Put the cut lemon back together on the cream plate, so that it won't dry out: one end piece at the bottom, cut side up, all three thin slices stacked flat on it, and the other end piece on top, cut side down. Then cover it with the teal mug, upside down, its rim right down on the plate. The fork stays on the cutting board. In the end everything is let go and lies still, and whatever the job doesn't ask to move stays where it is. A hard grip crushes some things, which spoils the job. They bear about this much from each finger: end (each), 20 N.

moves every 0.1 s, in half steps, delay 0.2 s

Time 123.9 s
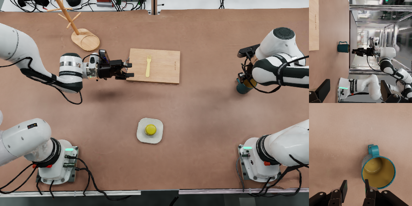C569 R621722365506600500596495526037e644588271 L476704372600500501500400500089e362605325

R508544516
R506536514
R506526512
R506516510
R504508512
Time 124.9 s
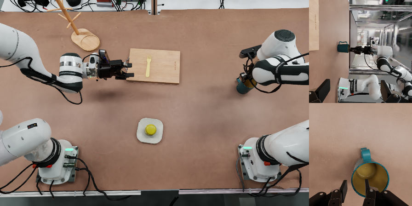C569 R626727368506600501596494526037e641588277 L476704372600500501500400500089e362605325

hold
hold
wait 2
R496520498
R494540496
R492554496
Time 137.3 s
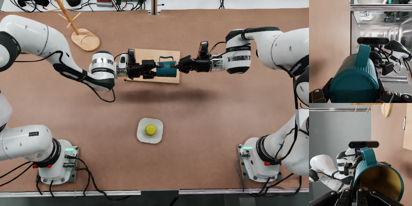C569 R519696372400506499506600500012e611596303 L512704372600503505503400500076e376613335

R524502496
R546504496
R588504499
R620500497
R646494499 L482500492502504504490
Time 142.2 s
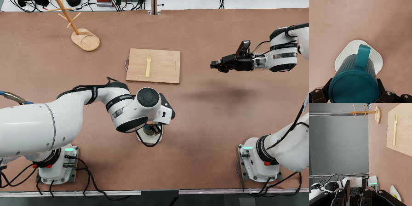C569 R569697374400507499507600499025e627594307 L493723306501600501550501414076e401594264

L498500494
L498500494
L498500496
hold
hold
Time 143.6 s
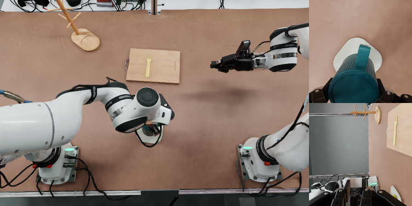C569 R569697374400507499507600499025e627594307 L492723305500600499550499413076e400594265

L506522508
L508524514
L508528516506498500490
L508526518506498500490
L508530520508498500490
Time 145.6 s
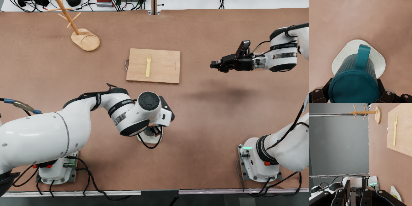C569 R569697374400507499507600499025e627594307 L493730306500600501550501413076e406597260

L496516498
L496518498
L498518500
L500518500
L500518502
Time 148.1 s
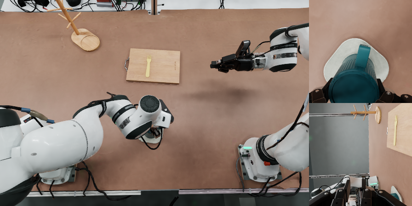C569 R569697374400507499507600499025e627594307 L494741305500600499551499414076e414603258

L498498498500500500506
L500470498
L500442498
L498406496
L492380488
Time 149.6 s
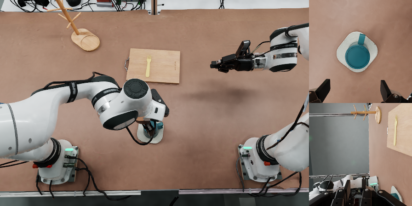C569 R569697374400506499506600499025e627594307 L487709302503600497550495413089e387591260

L448518498500498508500
L452526496496498508500
L456528496494498508500
L456528494494498508500
L458528492494498508500
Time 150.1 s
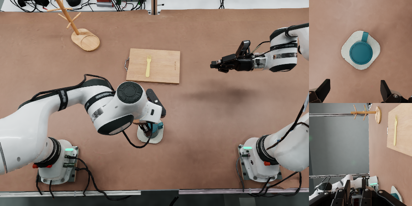C569 R569697374400506499506600499025e627594307 L484705302504600501550499413089e384593251

L466524494496500508500
L478516494
L490508496
hold
hold
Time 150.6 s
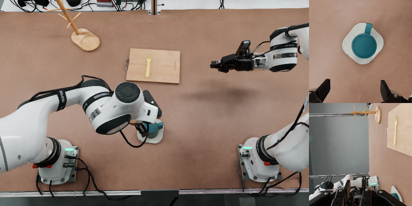C569 R569697374400506499506600499025e627594307 L479709302500600499551499414089e383593251

hold
hold
hold
hold
hold
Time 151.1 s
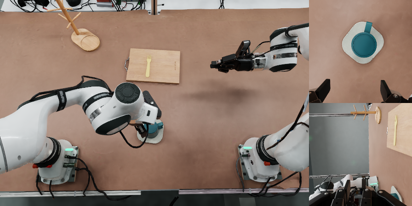C569 R569697374400507499507600499025e627594307 L479709301500600499550499414089e383593251

hold
hold
hold
hold
hold
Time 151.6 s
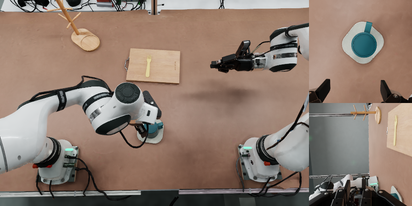C569 R569697374400507499507600499025e627594307 L479709301500600499550499414089e383593251

hold
hold
hold
hold
hold
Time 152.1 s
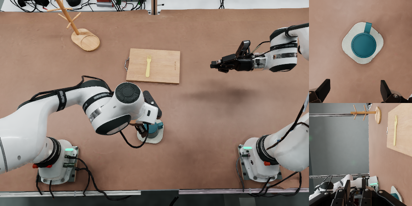C569 R569697374400507499507600499025e627594307 L479709301500600499550499414089e383593251

done
